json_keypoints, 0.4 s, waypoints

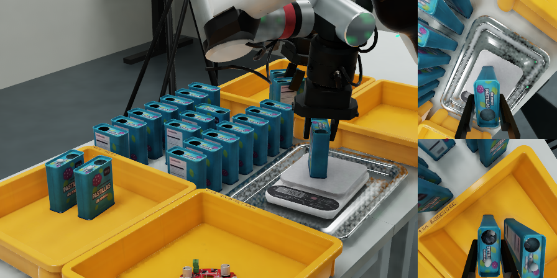R 445 -312 93, 23 30 -92, 80 -61 0, 34. L 191 -15 125, 22 -30 -93, -82 -57 -1, 34. Camera -419 1098 668, 57 -71 -41, -78 -62 0
{"right": {"points": [417.4, -348.3, 204.1, 423.8, -295.8, 93.1, 466.5, -328.3, 93.2]}, "left": {"points": [164.5, 20.9, 236.3, 169.0, -30.7, 124.8, 213.0, -0.2, 125.3]}}

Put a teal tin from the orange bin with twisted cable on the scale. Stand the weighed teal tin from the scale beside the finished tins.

{"right": {"points": [415.6, -350.0, 222.5, 425.2, -300.4, 111.3, 461.4, -327.8, 111.4]}, "left": {"points": [170.7, 21.0, 269.2, 178.5, -28.5, 157.9, 215.8, -2.8, 158.3]}}
